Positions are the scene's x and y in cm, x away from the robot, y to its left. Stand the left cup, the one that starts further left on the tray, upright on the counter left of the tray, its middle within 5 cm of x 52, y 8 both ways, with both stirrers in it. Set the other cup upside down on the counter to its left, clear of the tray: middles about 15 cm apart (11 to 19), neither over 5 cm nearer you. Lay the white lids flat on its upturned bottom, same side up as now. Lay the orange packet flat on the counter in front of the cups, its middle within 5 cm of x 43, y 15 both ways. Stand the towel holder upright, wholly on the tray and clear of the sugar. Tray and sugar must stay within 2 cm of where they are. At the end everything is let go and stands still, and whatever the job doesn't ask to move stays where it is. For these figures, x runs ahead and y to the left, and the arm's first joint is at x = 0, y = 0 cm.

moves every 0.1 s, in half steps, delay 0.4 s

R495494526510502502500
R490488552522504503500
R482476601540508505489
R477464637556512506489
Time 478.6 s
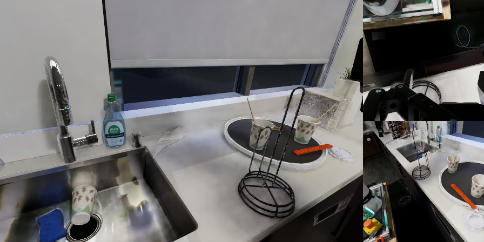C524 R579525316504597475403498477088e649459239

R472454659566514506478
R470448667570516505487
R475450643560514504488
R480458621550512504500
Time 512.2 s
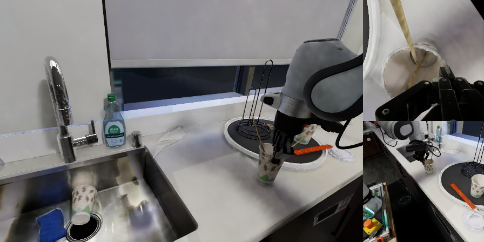C524 R578586372502600508477508403004e628453285

R502508502
R502504502
hold
hold
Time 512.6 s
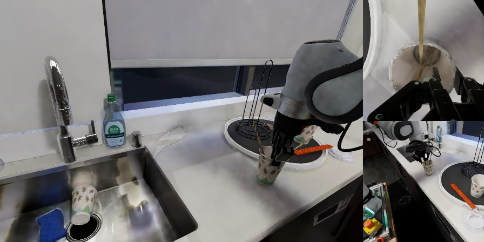C524 R578587372502599510476510403024e628453286

hold
hold
R498482496
R498468492
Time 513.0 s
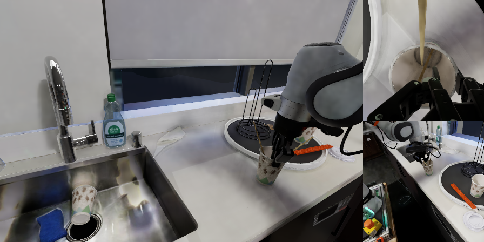C524 R578588373502599510476511404024e628453286

R495428484
R495394472
R501368470498502504500
R503358472500500510500
R522370493503498524500
R540388511503498536500
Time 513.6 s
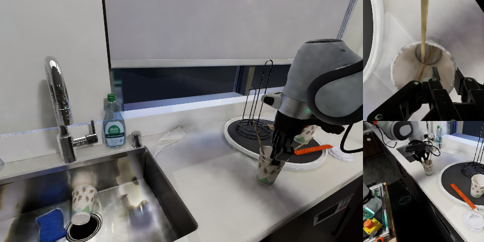C524 R578583372503599511475512404024e629453281

R572418541506500554500
R592442561508500568500
R603458582515502580500
R606466594519502585500
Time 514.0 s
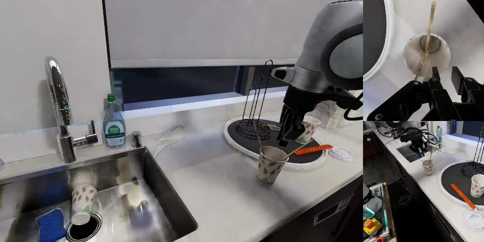C524 R579564373495599515472513405024e635452269

R602472600523504585500
R600474606525504583500
R600486606529510579524
R606494612533514575524
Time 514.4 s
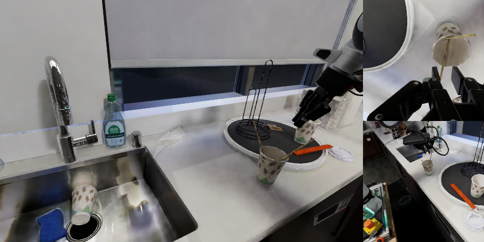C524 R596556386460589521464506407024e644452266

R614516610538524565540
R622536608540530555540
R624558608537536539540
R626576607531538527532
